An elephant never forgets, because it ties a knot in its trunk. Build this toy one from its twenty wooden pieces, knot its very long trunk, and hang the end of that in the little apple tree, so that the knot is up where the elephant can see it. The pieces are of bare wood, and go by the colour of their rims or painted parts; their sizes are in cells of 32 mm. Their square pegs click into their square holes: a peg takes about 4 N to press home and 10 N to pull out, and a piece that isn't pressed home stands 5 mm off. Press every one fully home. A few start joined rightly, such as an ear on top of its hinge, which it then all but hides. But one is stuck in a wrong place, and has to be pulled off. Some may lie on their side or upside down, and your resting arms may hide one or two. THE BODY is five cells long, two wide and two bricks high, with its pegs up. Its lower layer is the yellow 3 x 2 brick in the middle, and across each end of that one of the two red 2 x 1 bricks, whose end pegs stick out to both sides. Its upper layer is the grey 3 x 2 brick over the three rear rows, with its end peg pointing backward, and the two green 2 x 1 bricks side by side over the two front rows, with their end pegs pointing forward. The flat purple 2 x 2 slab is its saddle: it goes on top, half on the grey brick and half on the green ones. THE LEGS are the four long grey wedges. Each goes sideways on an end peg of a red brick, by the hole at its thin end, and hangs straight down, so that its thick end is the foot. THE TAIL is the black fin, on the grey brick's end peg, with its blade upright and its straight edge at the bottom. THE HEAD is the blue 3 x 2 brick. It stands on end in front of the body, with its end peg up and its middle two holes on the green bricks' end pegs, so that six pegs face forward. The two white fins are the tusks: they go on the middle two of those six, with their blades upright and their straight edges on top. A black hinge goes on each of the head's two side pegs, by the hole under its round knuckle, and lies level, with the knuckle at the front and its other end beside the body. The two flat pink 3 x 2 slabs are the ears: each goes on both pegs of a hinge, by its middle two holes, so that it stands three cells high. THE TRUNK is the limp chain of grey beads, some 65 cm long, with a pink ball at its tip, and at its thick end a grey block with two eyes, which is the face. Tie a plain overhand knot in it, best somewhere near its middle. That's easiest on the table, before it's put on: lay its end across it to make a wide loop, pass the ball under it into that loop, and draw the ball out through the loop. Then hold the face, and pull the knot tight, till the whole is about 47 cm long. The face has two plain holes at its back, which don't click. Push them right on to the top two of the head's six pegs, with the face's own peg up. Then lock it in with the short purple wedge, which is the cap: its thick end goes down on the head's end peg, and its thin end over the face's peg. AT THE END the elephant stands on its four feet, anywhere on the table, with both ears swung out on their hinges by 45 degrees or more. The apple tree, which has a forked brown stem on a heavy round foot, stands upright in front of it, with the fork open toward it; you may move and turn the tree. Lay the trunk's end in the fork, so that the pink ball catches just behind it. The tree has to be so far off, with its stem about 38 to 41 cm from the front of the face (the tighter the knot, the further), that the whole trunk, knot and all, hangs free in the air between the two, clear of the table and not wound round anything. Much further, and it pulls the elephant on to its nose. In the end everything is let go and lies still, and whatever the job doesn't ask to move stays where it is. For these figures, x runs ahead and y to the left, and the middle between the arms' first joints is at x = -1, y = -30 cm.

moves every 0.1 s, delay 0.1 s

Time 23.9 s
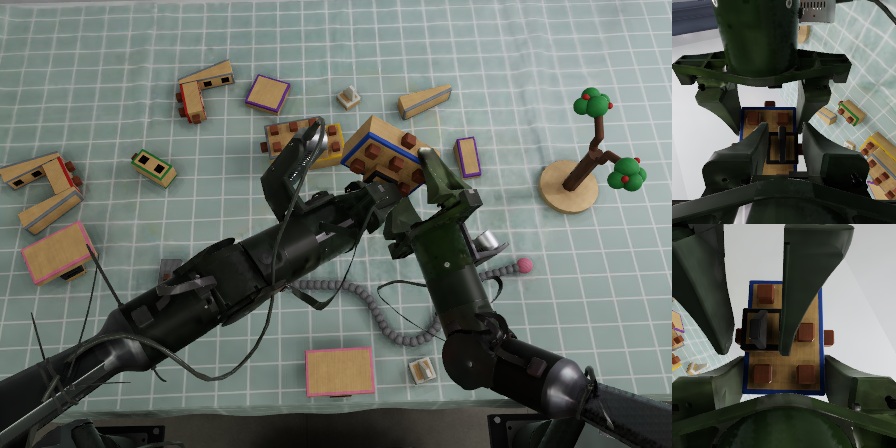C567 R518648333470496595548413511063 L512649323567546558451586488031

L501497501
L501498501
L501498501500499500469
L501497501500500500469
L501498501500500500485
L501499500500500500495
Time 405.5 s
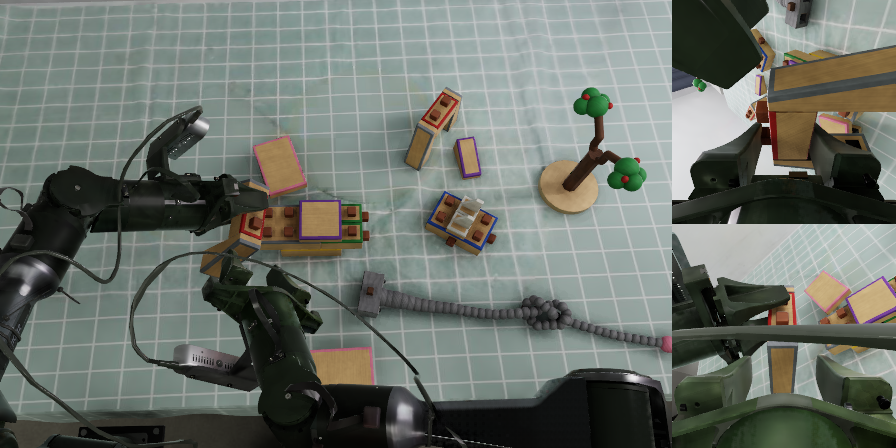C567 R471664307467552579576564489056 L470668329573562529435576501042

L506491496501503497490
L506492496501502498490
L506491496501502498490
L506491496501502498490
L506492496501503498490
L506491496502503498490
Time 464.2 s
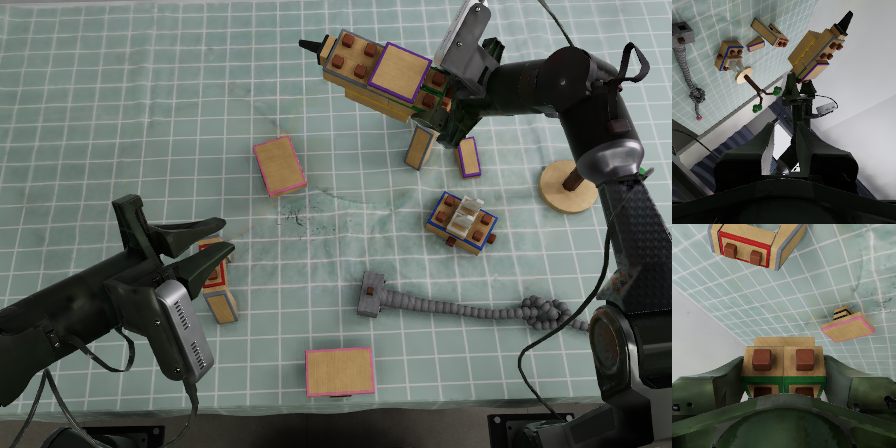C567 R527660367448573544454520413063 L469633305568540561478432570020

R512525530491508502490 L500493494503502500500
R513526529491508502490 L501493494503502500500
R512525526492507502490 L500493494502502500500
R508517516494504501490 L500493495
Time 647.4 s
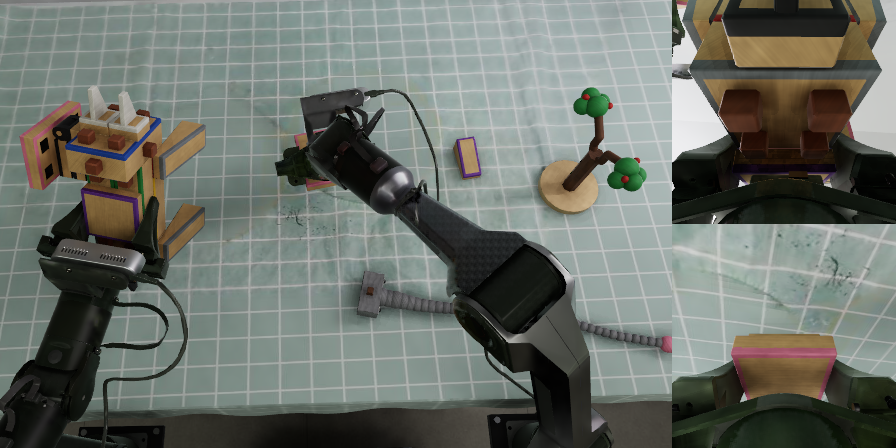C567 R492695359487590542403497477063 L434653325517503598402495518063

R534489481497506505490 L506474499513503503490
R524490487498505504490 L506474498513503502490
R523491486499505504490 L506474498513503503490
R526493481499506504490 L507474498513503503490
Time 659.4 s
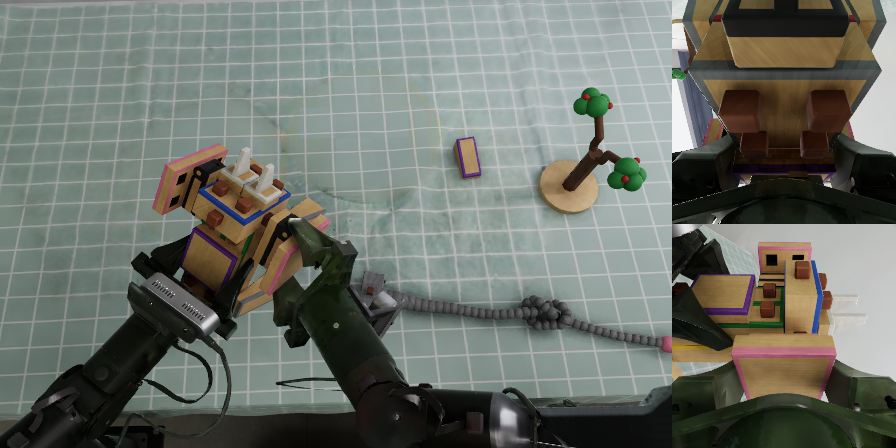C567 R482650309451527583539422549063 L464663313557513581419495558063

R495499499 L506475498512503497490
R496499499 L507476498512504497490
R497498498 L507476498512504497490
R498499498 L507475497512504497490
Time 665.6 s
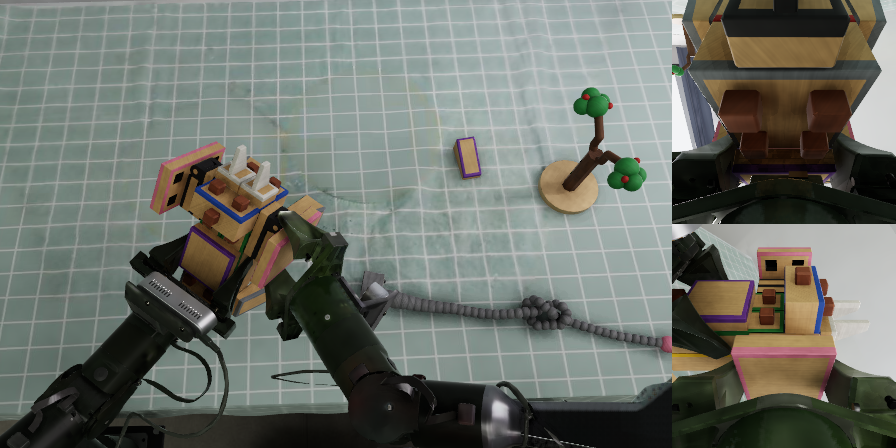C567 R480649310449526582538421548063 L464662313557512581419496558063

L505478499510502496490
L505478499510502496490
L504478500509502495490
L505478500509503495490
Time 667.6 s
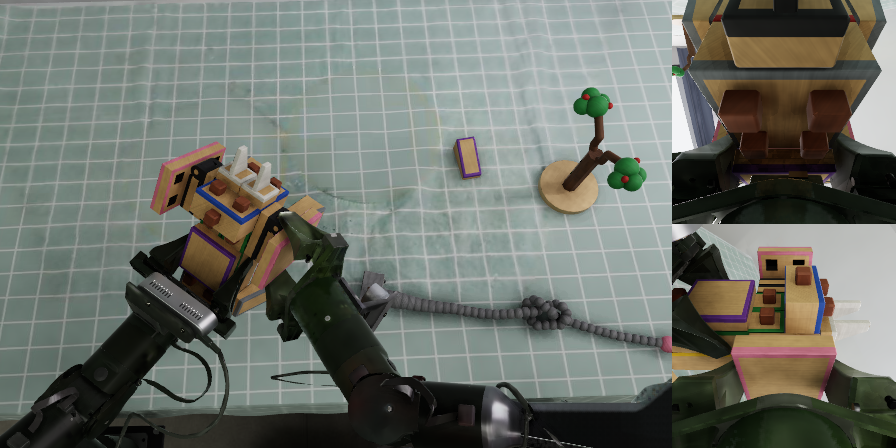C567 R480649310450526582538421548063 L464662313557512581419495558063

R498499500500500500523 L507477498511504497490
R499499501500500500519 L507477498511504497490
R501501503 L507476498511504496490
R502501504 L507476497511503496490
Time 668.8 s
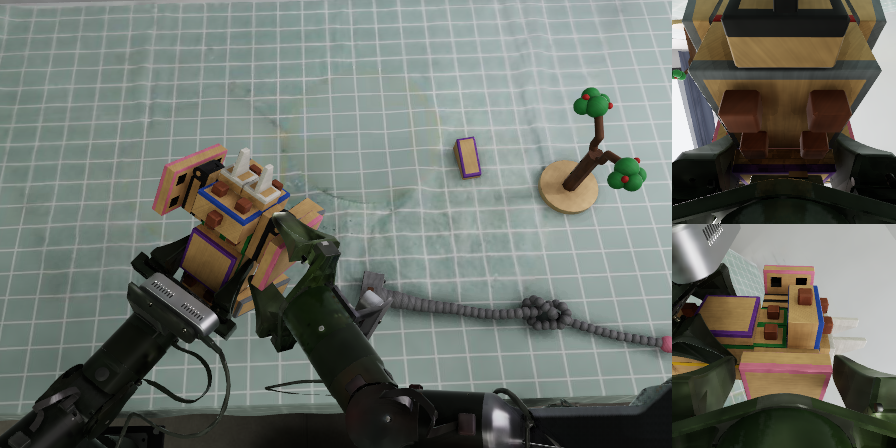C567 R478647305447526581536421549085 L464663313557513581419495558063

R511476476503503501500 L506473498512503496490
R516473478504504502500 L507473498512504496490
R527473491507504504500 L507474501511503498490
R536474503509504507500 L506474504511502499490
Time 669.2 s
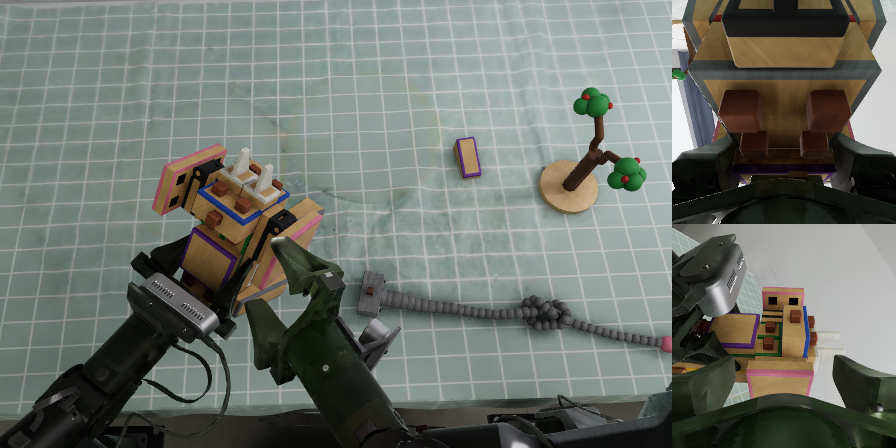C567 R480638296446521581538420546085 L464663313557513581419494558063

R537479509509504506500 L506475506511501500490
R539482511511504507500 L505474512510500503490
R541484512512503508500 L504475517509499506490
R542485512512503509500 L504475520508498507490
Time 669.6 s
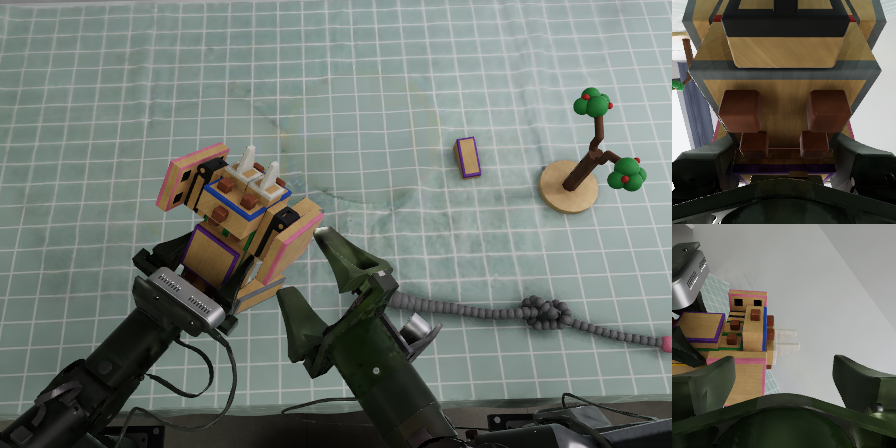C567 R490631298445509583545419538085 L464665315555519581418491557063

R535494515511501506500 L503478524506498511490
R528502519509500503500 L502480528505498515490
R512518522503498497500 L502481527504499515490
R497530523497497493500 L502482525504500513490
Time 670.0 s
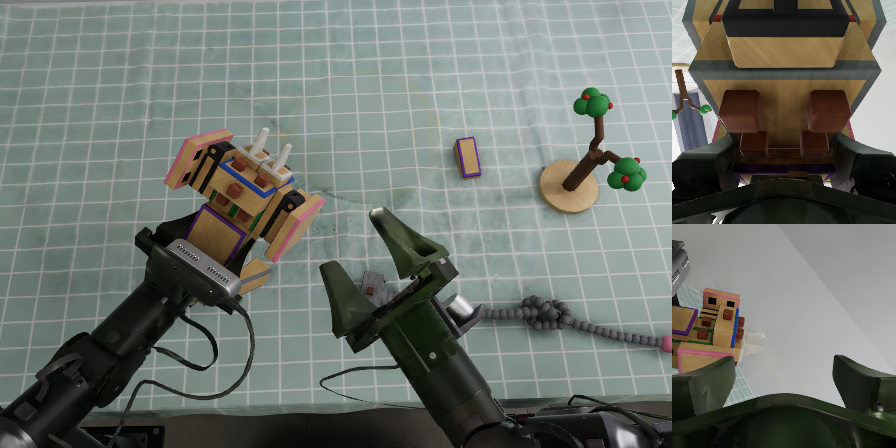C567 R501629303446496584550419529085 L463667321548534581419482555063

R490535523494497491500 L502481522504501511490
R491540523491497490500 L503481521504502510490
R494544524489498489500 L503480520504503511490
R495548525488498488500 L504481520505505511490
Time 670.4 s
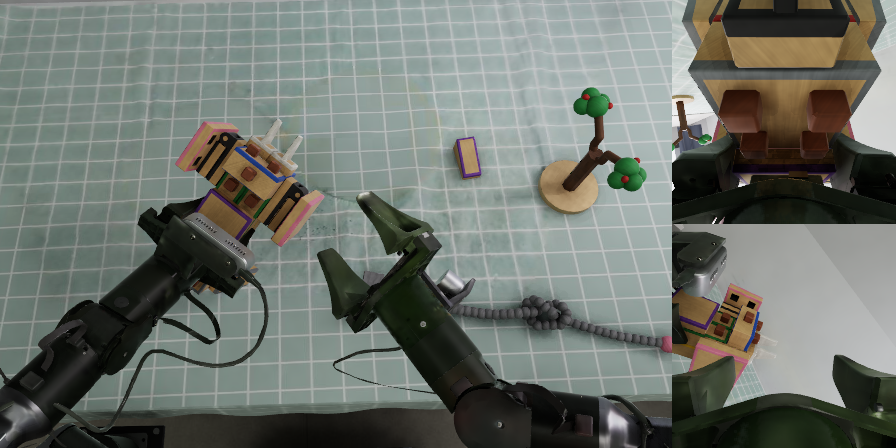C567 R498638310442506581542417536085 L462669325541549577421477557063

R498535517491499492500 L503479517507504507490
R502536516490499493500 L504480516506505507490
R505540519488500493500 L504480517504505507490
R507546522486500492500 L504481519504506509490
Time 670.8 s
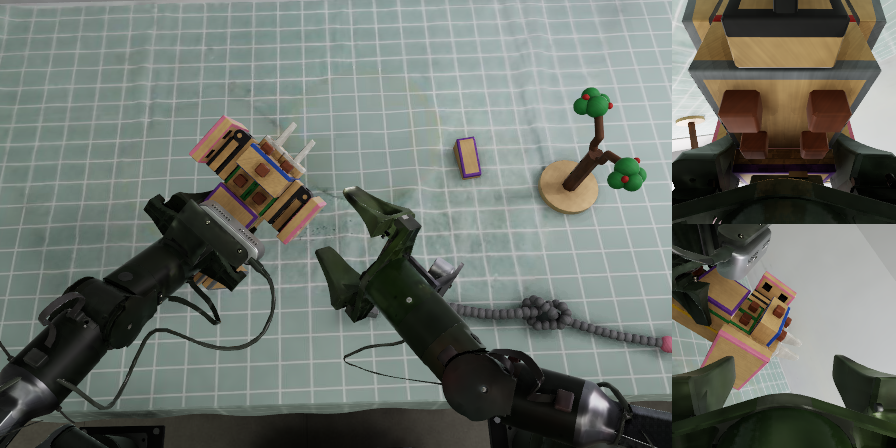C567 R497648315441519578534418546085 L463671327539559570428473563063

R510549520484500492500 L504482518503507509490
R513550518483500492500 L503484517502508509490
R514546515483501494500 L503484515502508508490
R517546513482501495500 L504484514501509508490
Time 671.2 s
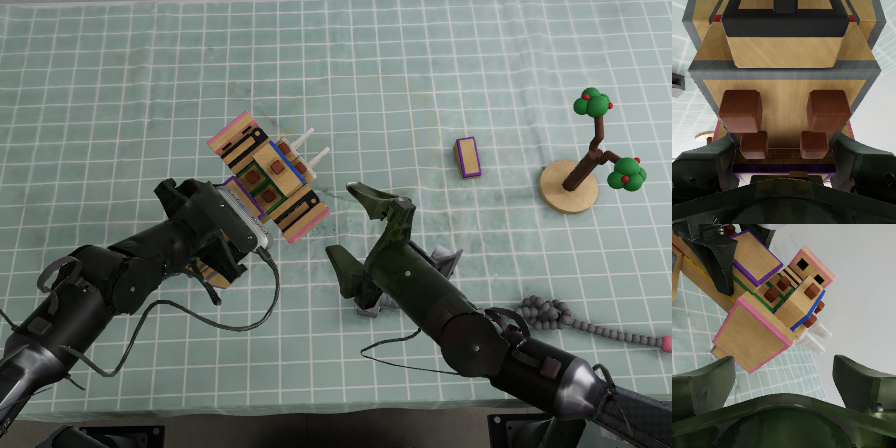C567 R499661322442536573527423559085 L465671328539569560437473572063

R520547512481502495500 L504485513500510508490
R519542509483502496500 L503486513501509507490
R521542506481502497500 L504486510500511506490
R524544505479503498500 L505486509499513506490
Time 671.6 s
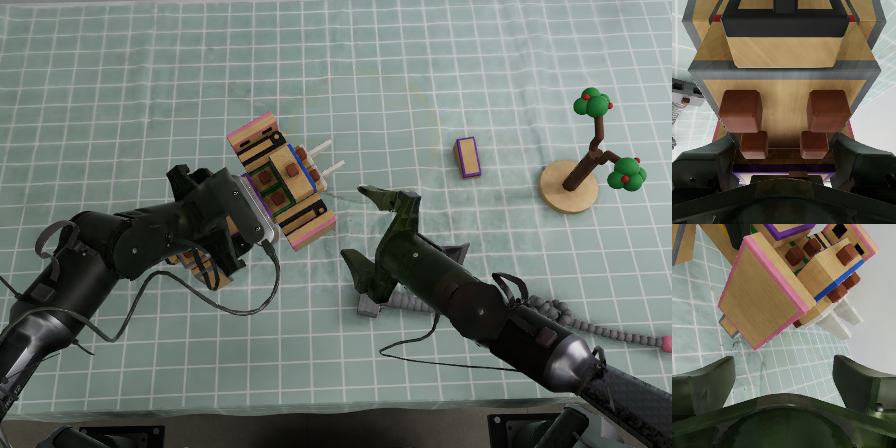C567 R504673326444552565523435572085 L467671328541579547450476583063

R521537503482503499500 L503486509501510505490
R522537499480504500500 L504486507501512504490
R526539497478504500500 L505487505499514504490
R530541495475505502500 L506487502497517503490
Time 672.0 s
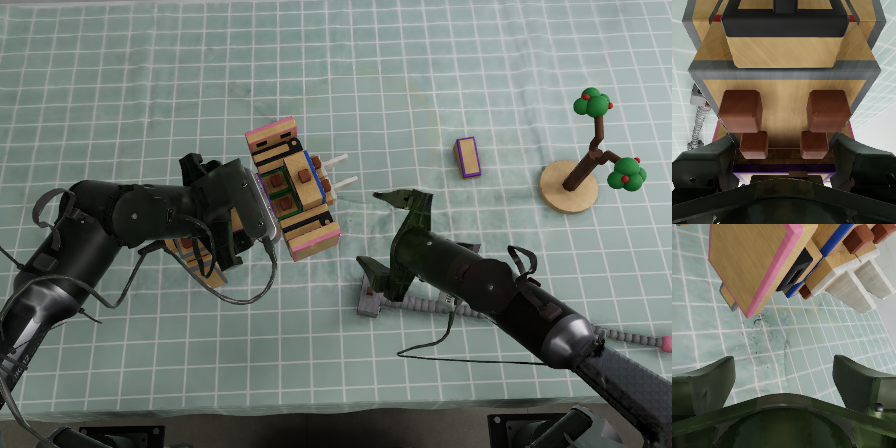C567 R511683327446564555525450583085 L469669327544584533465482592063

R530539492474505503500 L507488499497519503490
R528535488474505505500 L507501495496520501490
R527532485474505506500 L508515493495520501490
R523526485477505507500 L507528491494518500490
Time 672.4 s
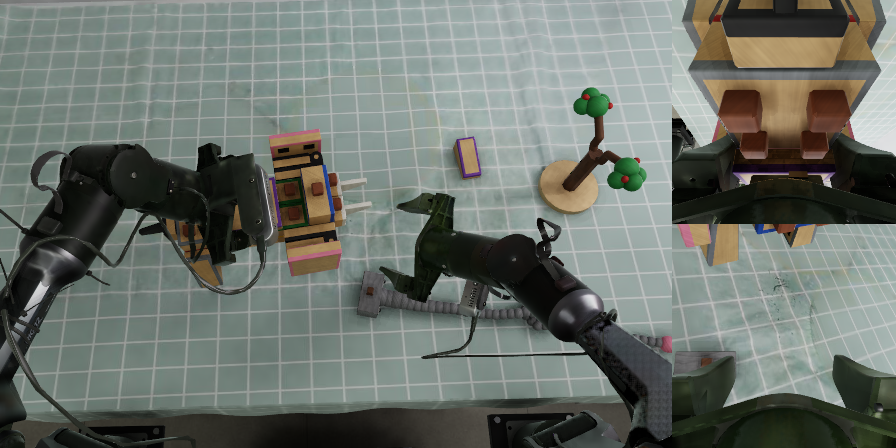C567 R519692326446573541528470591085 L472668324548586517485489598063

R519521485480505506500 L505532491495514500490
R515517487483505506500 L503531491496511499490
R512514489487504504500 L501523494497507500490
R509511491490504503500 L500519498499504500490
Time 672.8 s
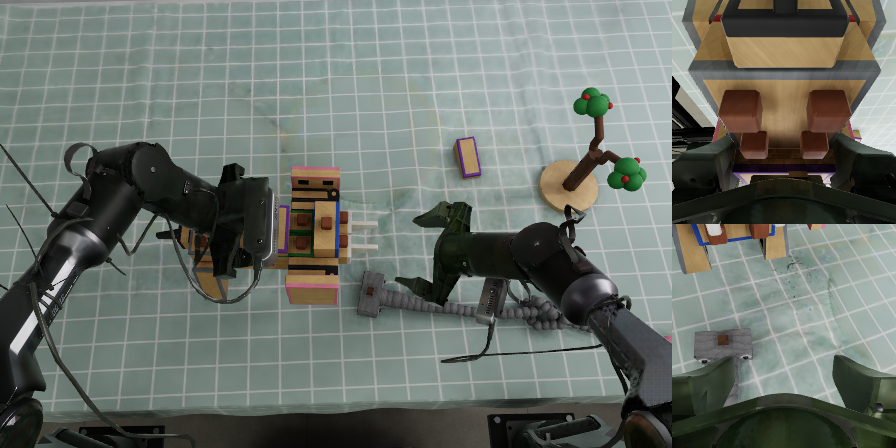C567 R524696323443577529532488594085 L475678320551586501502497600063

R507510492492504502500 L500517500500502500490
R506509493492504502500 L500516501500502499490
R506509494493504502500 L500515501
R506509494493503502500 L499513500
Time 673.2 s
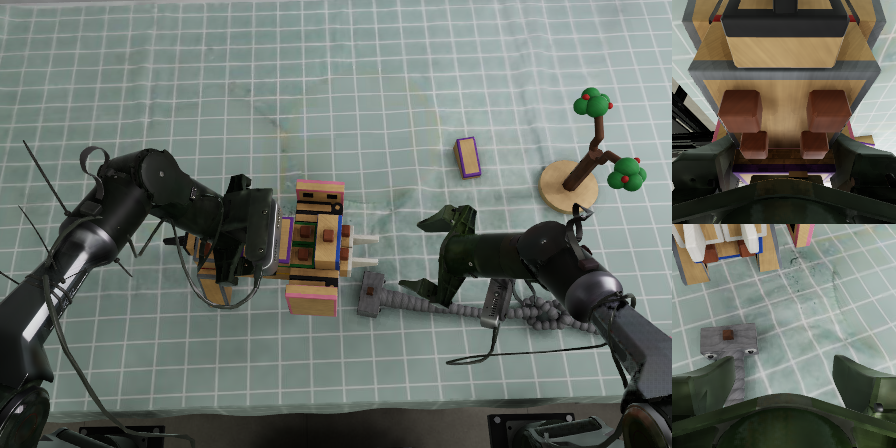C567 R525697321442577526533493594085 L475683318551586497506500600063

R506509494494503502500 L498511500500501500490
R505508495494503501500 L498508501
R504508495495503501500 L498509501
R503507496495503501500 L498510502
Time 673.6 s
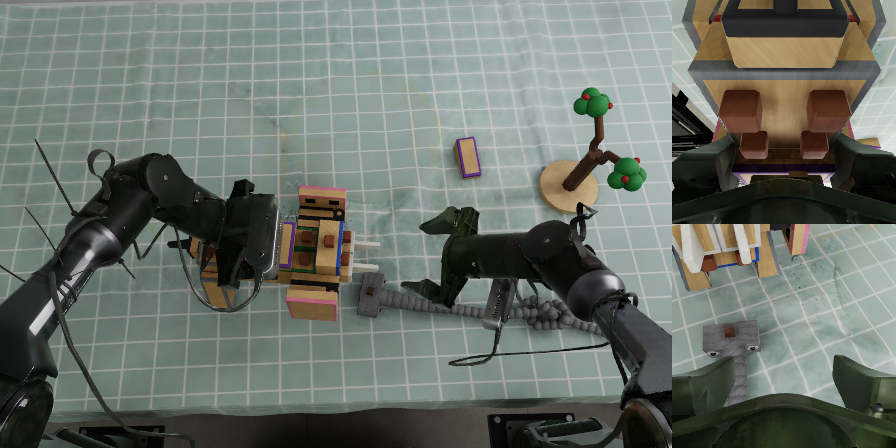C567 R526698321441577525533496594085 L476686318552585496508500600063

R503507496496503501500 L497510502
R503507496496503501500 L497508502
R503507496496503501500 L497505501
R503507497496503501500 L497503501
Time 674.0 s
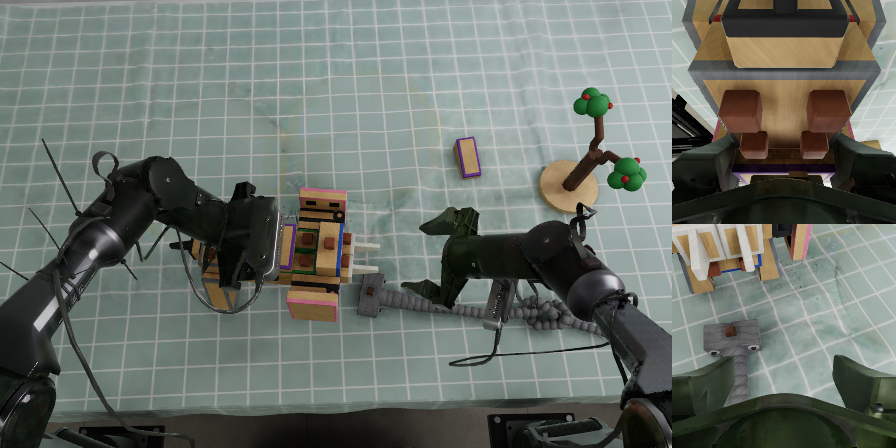C567 R526698321441577524533496594085 L476688318552585496507500600063

R503506497496503501500 L497503501
R503506497496503501500 L497503501
R503506497496503501500 L497503501
R503506497496503501500 L497503501
R503506497496503501500 L497503501
R503506497496502501500 L497503501
R501504498497502501500 L497502501
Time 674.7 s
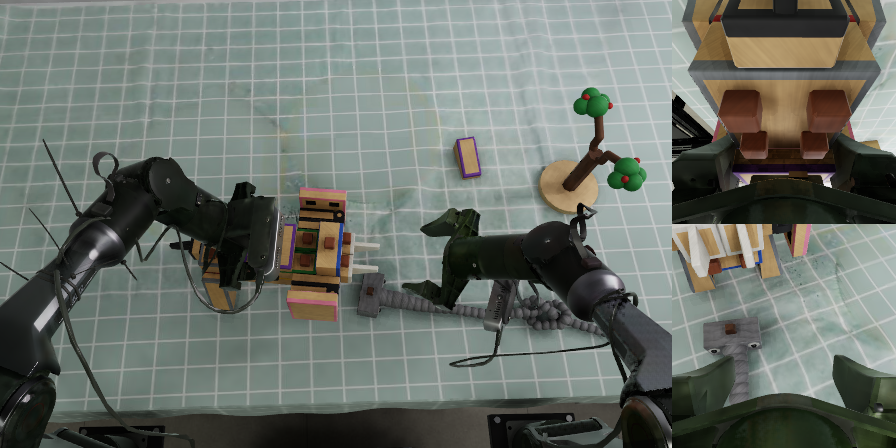C567 R527699320441578523534498594085 L475688318552585496507500600063

R500502499 L498501501
hold
hold
hold
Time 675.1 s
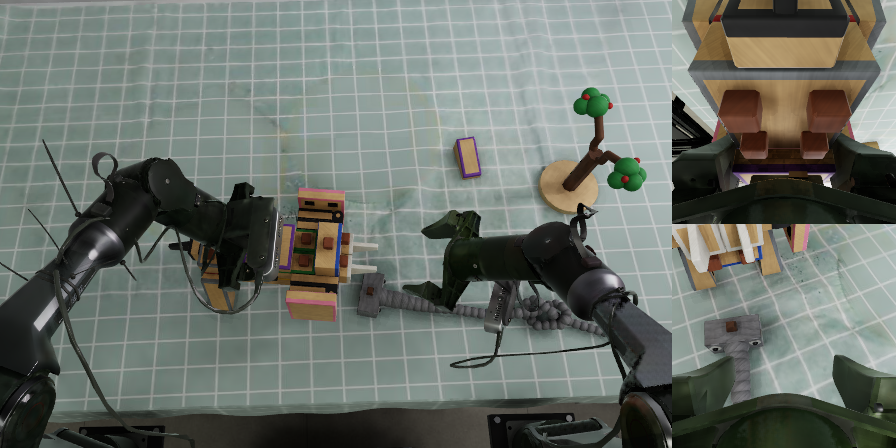C567 R527699320441578523534498594085 L475688318552585497507500600063

hold
hold
hold
hold
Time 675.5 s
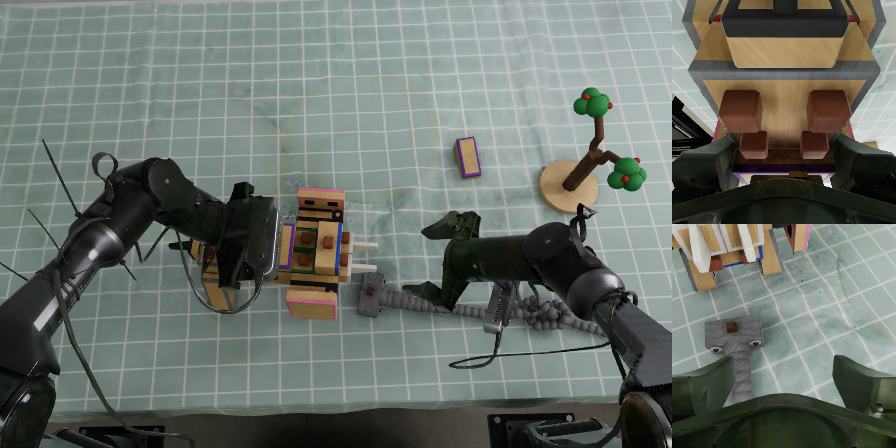C567 R527700320441577523535499594085 L475688319552585497507499600063

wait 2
L500502500
L500504500
L500508500
L500511499
L499513498498501501490
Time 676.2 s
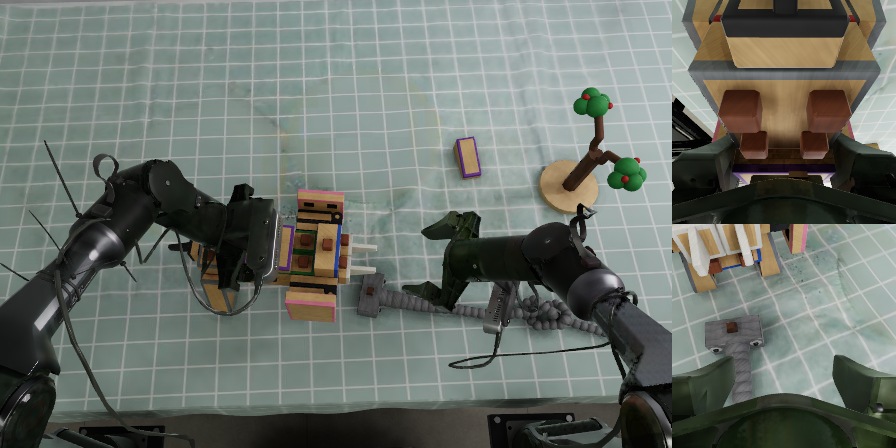C567 R527700320441577523535500594085 L475690318551586497507499600063

L498512498498501502490
L497512497498501503490
L497512497498501503490
L495514496497502503490
L493516496497502504490
L493519495496502505490
L492520494496503506490
L492520494496503505490
L492519494496502505490
L492520494496503505490
L492520494496503505490
L492520494496503505490
L492519494496503505490
L492519494496503505490
L493519494496502505490
R494500496500498500500 L493519495497502505490
R488500492500495500500 L493518495497502505490
R481500487500493500500 L493519494496502505490
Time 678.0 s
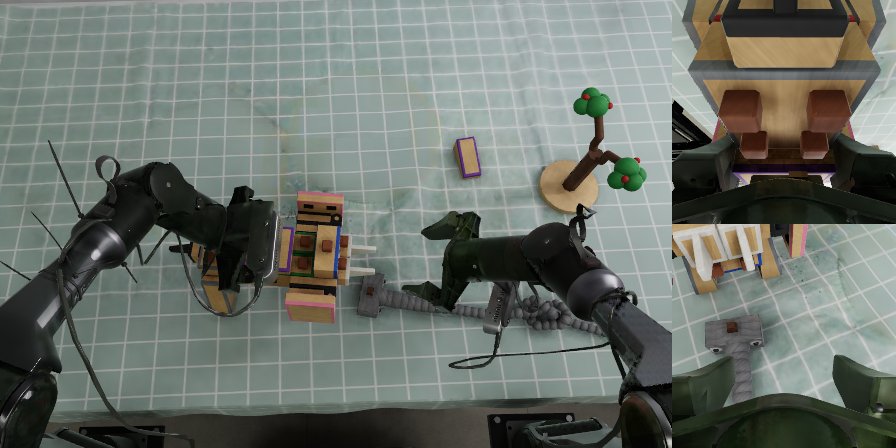C567 R526700319441578522535500594085 L475691318551586497507500600063

R479499485500492500500 L492519494496502505490
R481499485500493500500 L492518494496502505490
R484498488500494500500 L493519494496502505490
R487497491501495500500 L493519494496502505490
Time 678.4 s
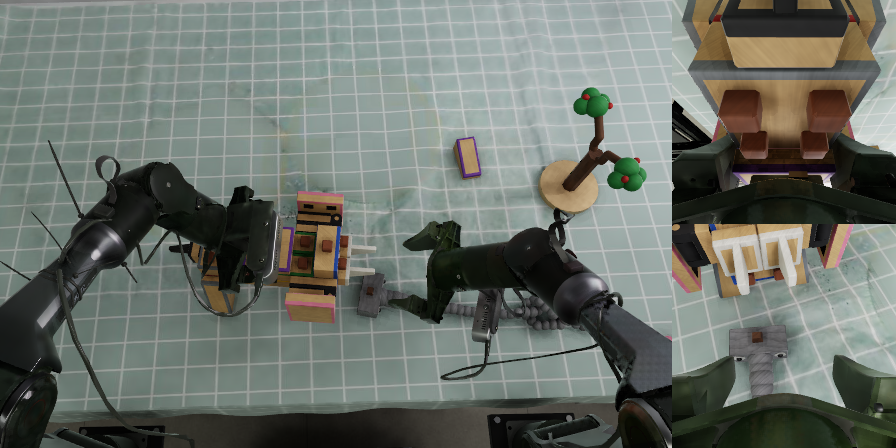C567 R520701314440578516527501596085 L475691318551586497507500600063

R491497494501496500500 L493518494496502505490
R493497495502497500500 L492518494496502505490
R493497495502497500500 L492519494496502505490
R493497494502497500500 L493519494496502505490
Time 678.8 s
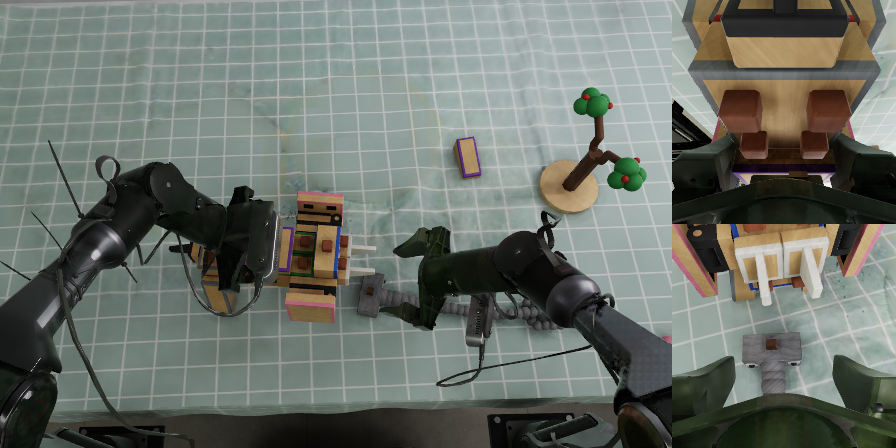C567 R517701312439578513522501597085 L475691318551586497507500600063

R492496494502496501500 L493518494496502505490
R493495494501497501500 L492519494496502505490
R495495496502497501500 L493519494496502505490
R497495498 L493518494496502505490
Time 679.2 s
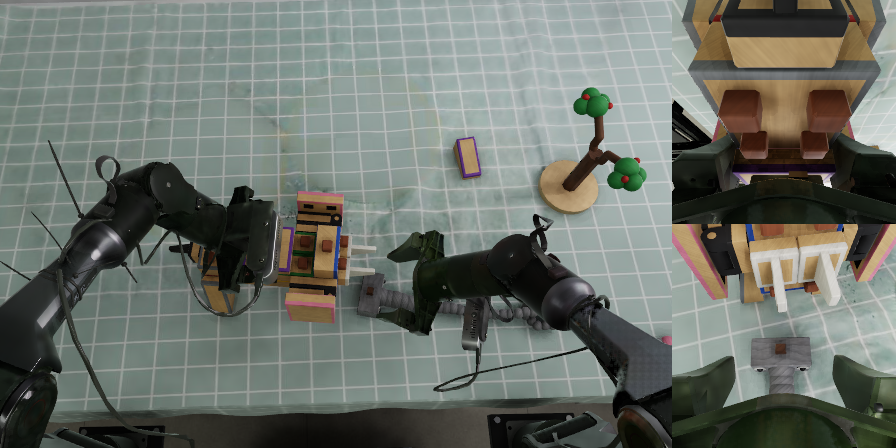C567 R515701310439578511520501598085 L475691318551586497507500600063

R498495499 L492518494496502505490
R498495499 L493518494496502505490
R498495499 L493518494496502505490
R498495499 L493519494496502505490
R498496499 L492519494496502505490
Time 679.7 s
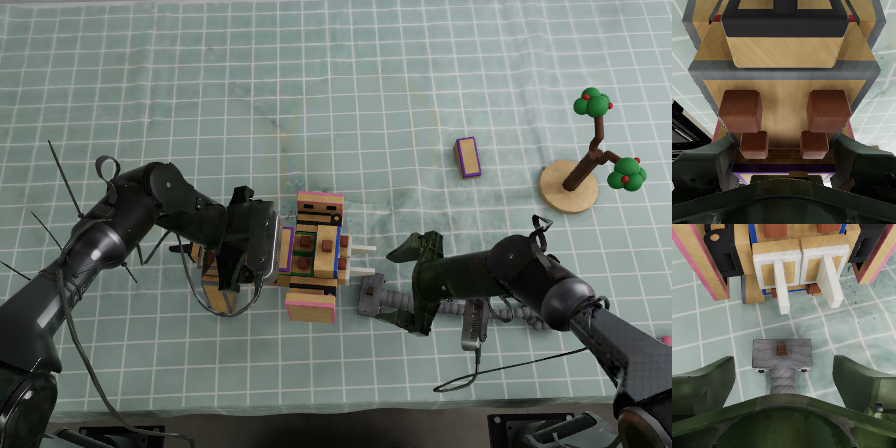C567 R515701310439578512520501598085 L475691318551586497507500600063

R498497499 L493519494496502505490
R499498499 L493518494496502505490
L493519494496502505490
L493518494496502505490
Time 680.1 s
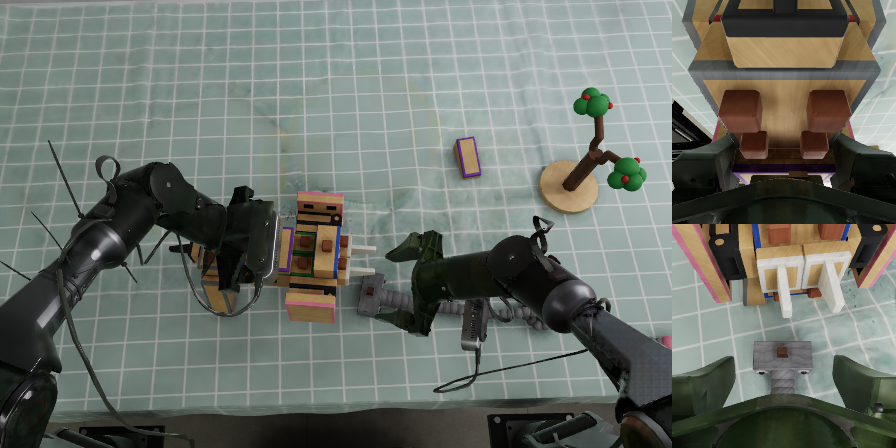C567 R515700310438578512519500598085 L475691318551586497507500600063

L492518494496502505490
R498504500 L493519494496502505490
R496509500 L493518494496502505490
R494516501 L493518494496502505490
R494522502 L493519494496502505490
R495523503499502499500 L493519494496502505490
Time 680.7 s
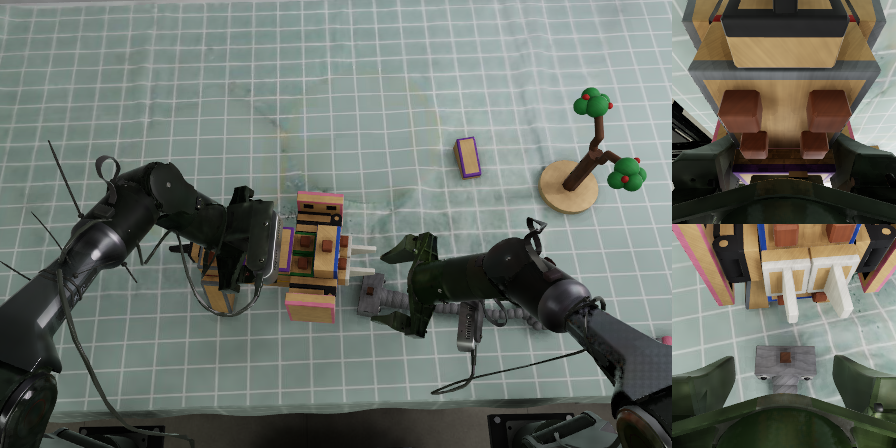C567 R513703310437577512518500598085 L475691318551586497507500600063

R497519503 L493518494496502505490
R499517502 L492518494496502505490
R499515502 L493519494496502505490
R500515501 L493519494496502505490
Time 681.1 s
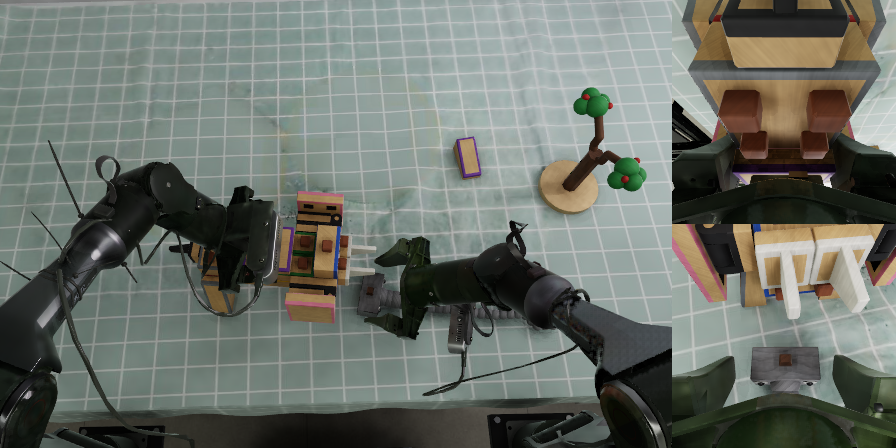C567 R511706310437576512519500598085 L475691318551586497507500600063

R500515501 L492519494496502505490
R500514501 L493518494496502505490
R500512501 L493518494496502505490
R501512501 L492519494496502505490
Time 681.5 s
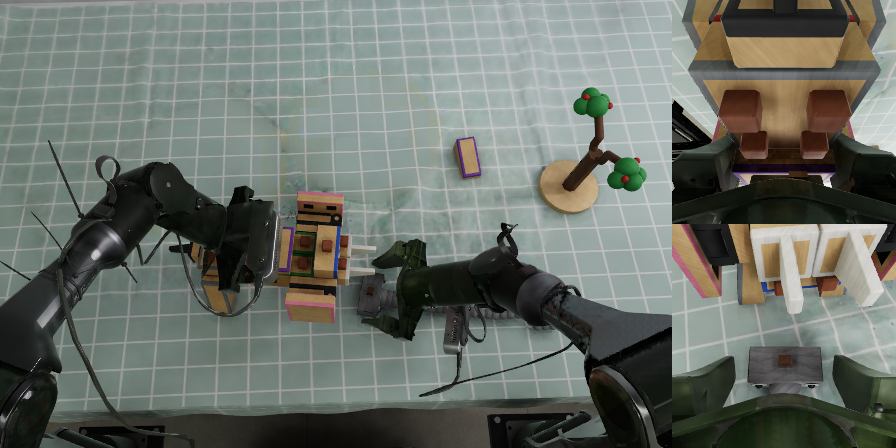C567 R510709310437576512519500598085 L475691318551586497507500600063

R502510500 L492519494496502505490
R502508500 L493519494496502505490
R502507499 L493518494496502505490
R503507499 L493518494496502505490
